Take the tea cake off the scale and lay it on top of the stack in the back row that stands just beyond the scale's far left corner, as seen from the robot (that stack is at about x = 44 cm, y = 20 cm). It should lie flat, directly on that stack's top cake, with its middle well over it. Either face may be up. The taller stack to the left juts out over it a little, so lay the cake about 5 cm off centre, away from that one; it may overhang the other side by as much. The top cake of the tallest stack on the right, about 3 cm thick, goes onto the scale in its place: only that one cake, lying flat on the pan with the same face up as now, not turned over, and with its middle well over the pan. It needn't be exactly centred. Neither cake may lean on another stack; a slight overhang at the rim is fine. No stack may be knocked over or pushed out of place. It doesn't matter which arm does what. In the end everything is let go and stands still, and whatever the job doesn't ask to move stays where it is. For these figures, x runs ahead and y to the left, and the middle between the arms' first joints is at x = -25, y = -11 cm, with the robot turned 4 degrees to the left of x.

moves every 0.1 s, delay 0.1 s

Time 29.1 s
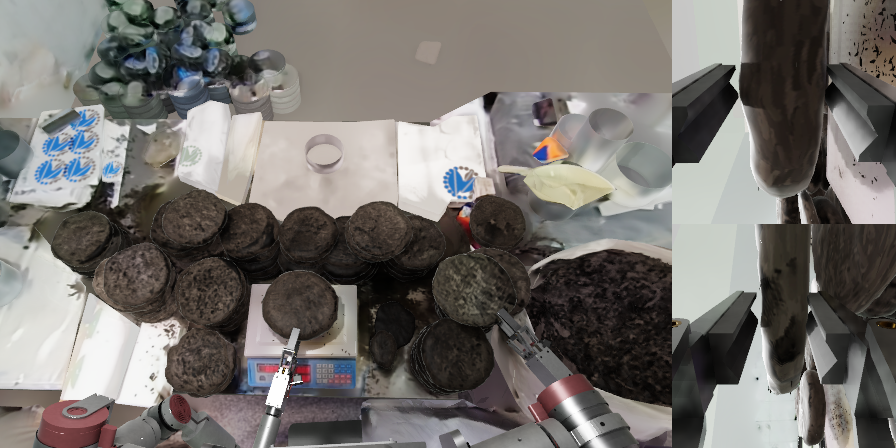C561 R600780335445506583504600495028e596762228 L466806332525508597499600493050e400764275

R486500500 L497498509500499500490
R486500500 L496498510
R485500500e495494489 L497499510500498500490
R485500500e496493487 L497499510
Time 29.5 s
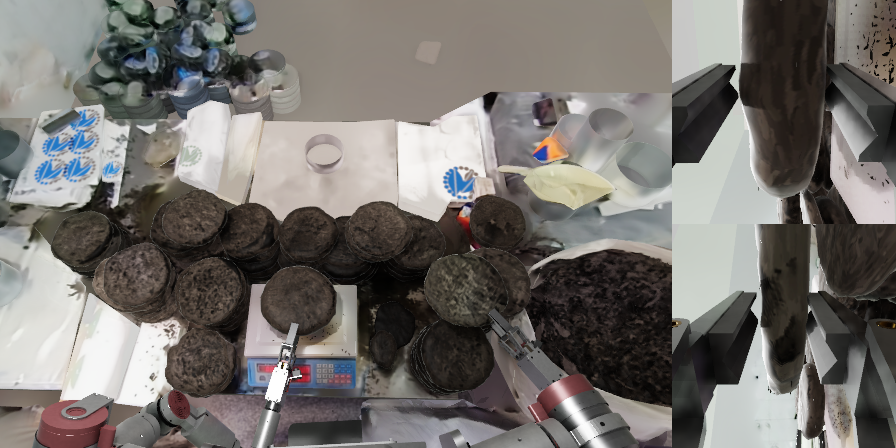C561 R594779335445506583504600495028e592761226 L465805336524508597499600492050e399763277

R485501498 L497499509
R485501499 L497498509500499500490
R485500500 L496498509
R485500500e499493488 L497499509500498500490
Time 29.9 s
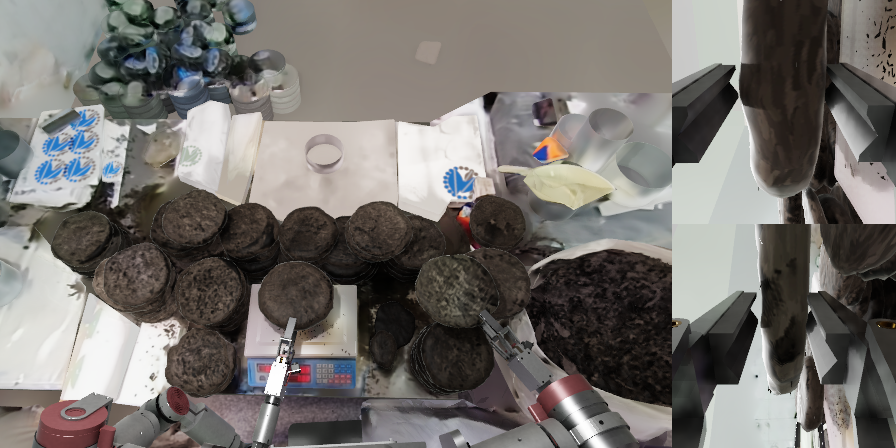C561 R589780334445507583504600495028e589759222 L464805339522508597499600492050e399763279

R485500499499499500490e502492486 L497499510
R486501498 L497498509
R487501499 L497498509500499500490
R485500500 L497499509
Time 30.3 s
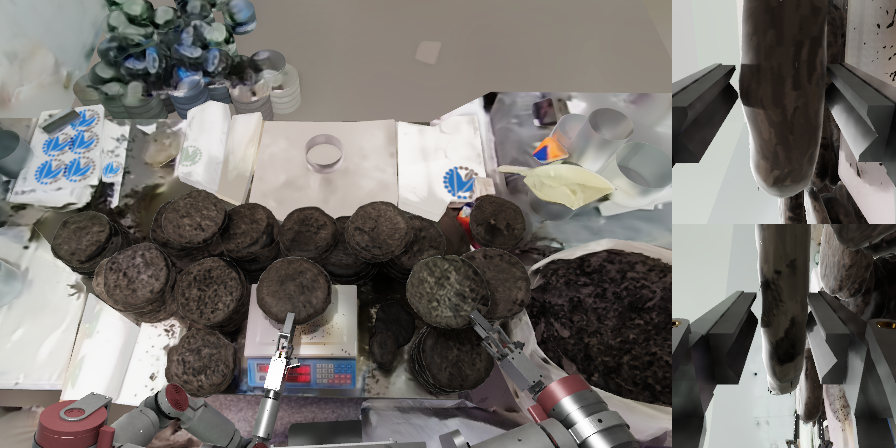C561 R583780334444507583504600494028e588756218 L462804343520508598499600492050e398762281

R485500500e501492487 L497499510500498500490
R485500499e506491484 L496498510
R486501498 L497498509500498500490
R486501499 L497499509
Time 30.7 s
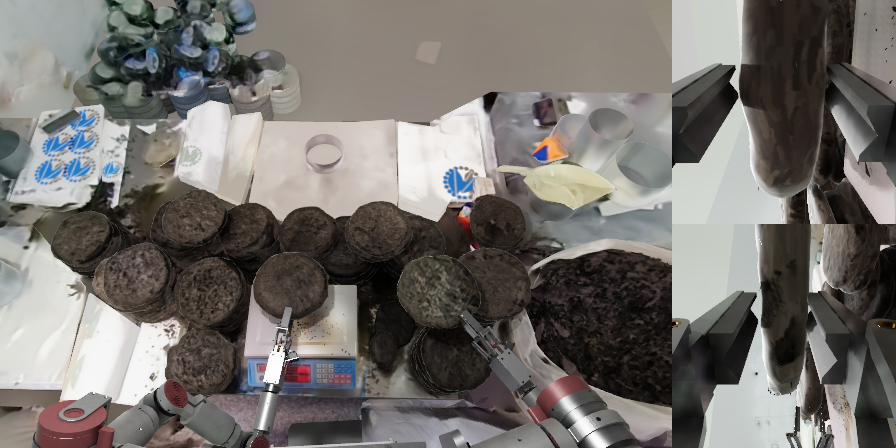C561 R577780334444507583504600494028e587754215 L460804347518508598499600492050e398761282

R485500499 L497499509
R485500499e506493488 L497498509500499500490
R485500500e511492486 L497498509
R484501498 L497498509500498500490
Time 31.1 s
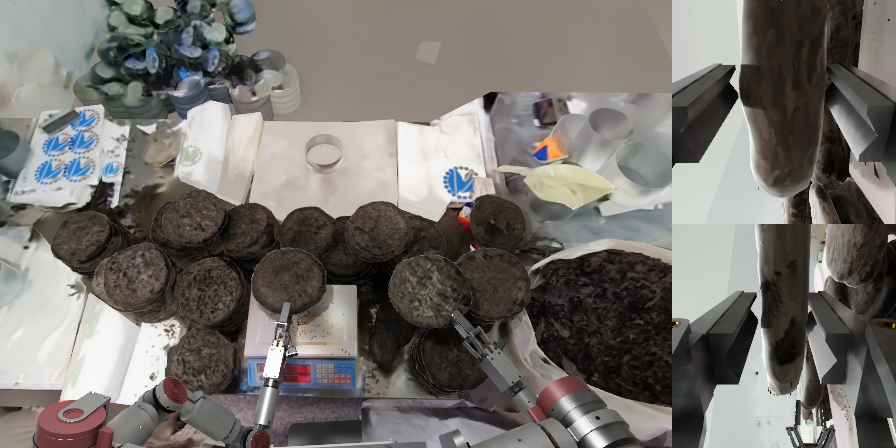C561 R570779334445507583504600495028e585751212 L459803350516508598499600492050e397761284

R486501498 L496499510
R485500500500499500490e504495493 L497499510
R485500500e509495491 L497498509500499500490
R485501499 L496498509
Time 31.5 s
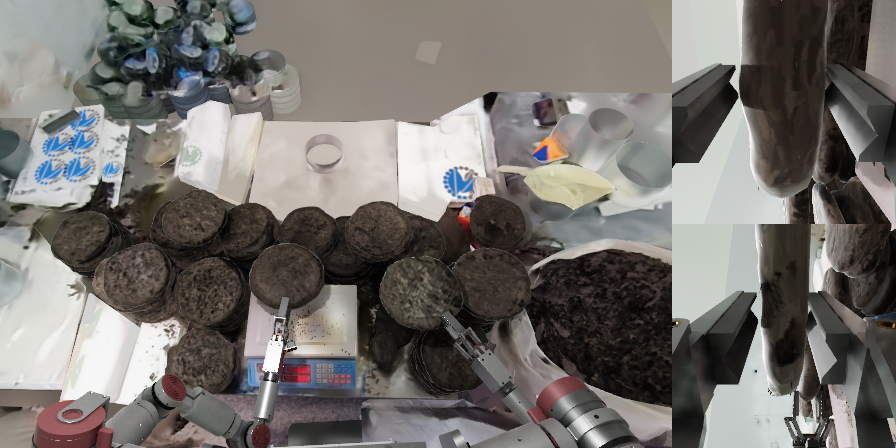C561 R564780334444507583504600494028e586749209 L458803354514508599499600492050e397760286

R486502499 L497499509500498500490
R486501499e505496494 L497499510
R485501500500499500490e510496492 L498498509
R486503499 L497498510500499500490
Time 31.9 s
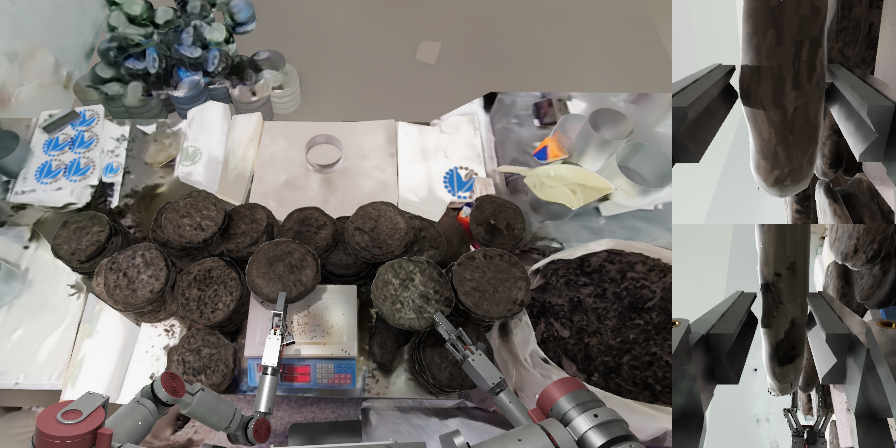C561 R559780333444507582504600495028e587748207 L456802357512508599499600492050e396759287

R485502499 L496498510500498500490
R485501500 L497499509
R486500500499500500490e511497494 L497499509500499500490
R487501500e517498493 L497499509500498499490
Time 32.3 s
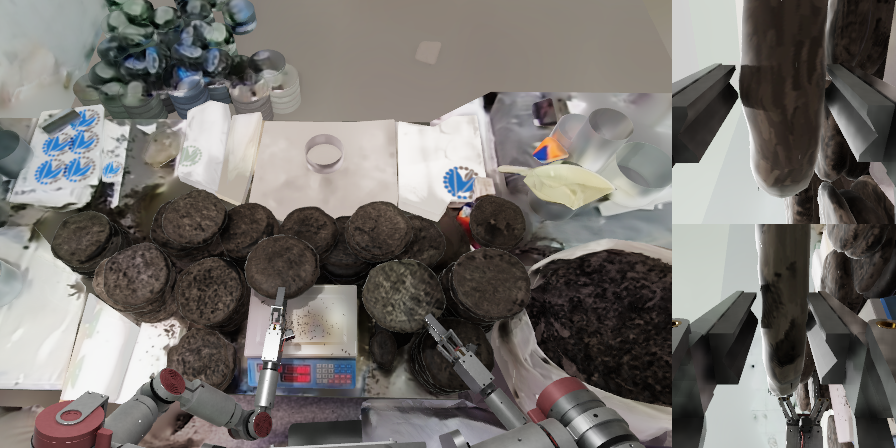C561 R553781333443508582505600494028e587747205 L455802361511508599499600492050e396758288

R486504499499498499490 L497499509
R485504499 L497499509
R485503500 L496499510499499500490
R485504501e507501499 L496499510
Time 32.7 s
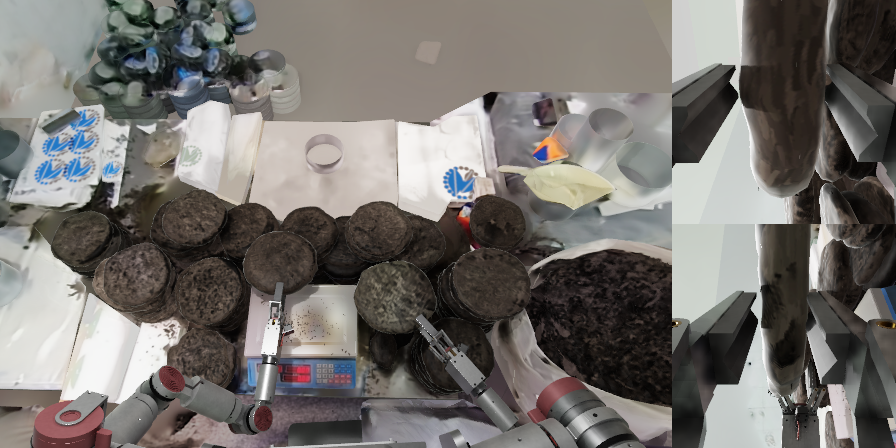C561 R547783332442509581506600493028e591746204 L453801365508508599500600492050e396758290

R485503501e512502499 L497499510500498500490
R486504499499499500490 L497499510
R487503500 L496499509
R487504500500499499490 L498499508500499500490
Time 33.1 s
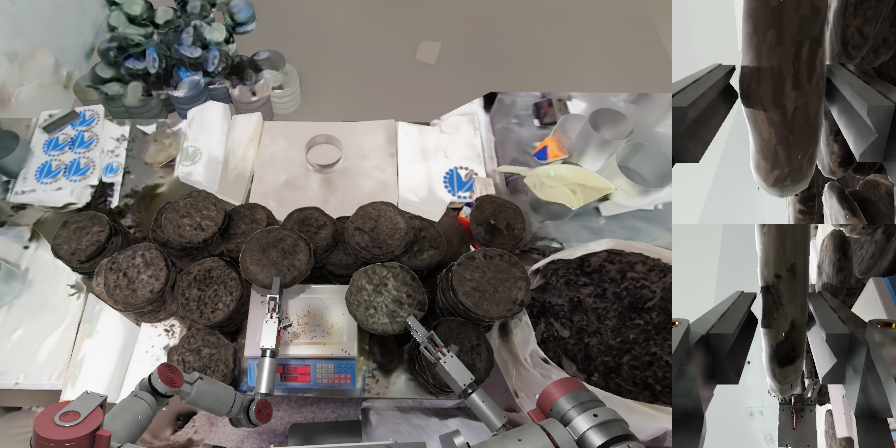C561 R542784332442510581506600492028e592747204 L452801368507508599500600492050e395757291

R487504500e507504502 L497499509
R486505500499499500490e510505502 L497500510499499500490
R486506500 L497500510
R486505501500498499490 L496499509500499500490
